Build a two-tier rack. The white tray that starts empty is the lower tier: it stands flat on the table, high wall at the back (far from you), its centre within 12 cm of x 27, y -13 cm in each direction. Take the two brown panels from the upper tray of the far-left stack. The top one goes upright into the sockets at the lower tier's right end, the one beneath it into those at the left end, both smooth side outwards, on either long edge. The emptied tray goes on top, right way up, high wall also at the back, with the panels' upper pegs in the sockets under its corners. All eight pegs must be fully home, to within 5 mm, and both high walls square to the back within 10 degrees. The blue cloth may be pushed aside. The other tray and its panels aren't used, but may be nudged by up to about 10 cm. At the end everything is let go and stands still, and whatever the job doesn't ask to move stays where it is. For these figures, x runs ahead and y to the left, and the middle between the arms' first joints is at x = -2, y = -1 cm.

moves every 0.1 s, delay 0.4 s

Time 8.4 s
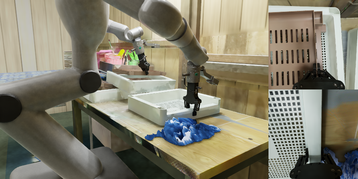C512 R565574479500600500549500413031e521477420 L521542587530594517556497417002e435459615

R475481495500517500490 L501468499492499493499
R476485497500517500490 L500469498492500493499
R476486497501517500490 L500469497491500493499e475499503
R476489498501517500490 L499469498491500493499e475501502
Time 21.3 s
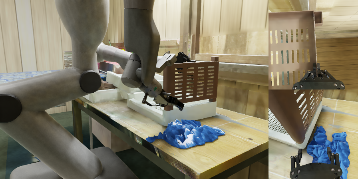C512 R535554442552556564578500437070e504439389 L565516476581497441499400503002e450503562

hold
L500502501
L500502501
L500505501
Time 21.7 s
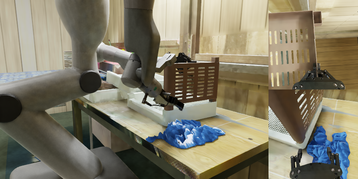C512 R535554442552556564578500437070e504439389 L566516476581497441498400503002e450503562

L500508500
L500509500
L500510500
L499513500502501501499
L498513500
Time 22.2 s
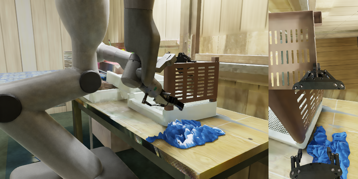C512 R535554442552556564578500437070e504439389 L566516476581496441497400503002e450503562

L500500500500500500499
L500500500
hold
L500502500
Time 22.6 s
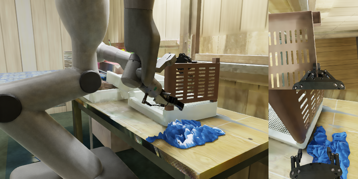C512 R535554442552556564578500437070e504439389 L567517476581495441496400504003e451503561

L500502501
L500502500501500501498
L500501499501501503498
L500500499501501503498
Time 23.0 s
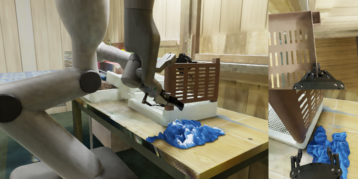C512 R535554442552556564578500437070e504439389 L567517476581495441496400504003e451503561

L500499500501501503499
L501499500501501503499
L501499499501501503499
Le505496506
L500498501e504496505
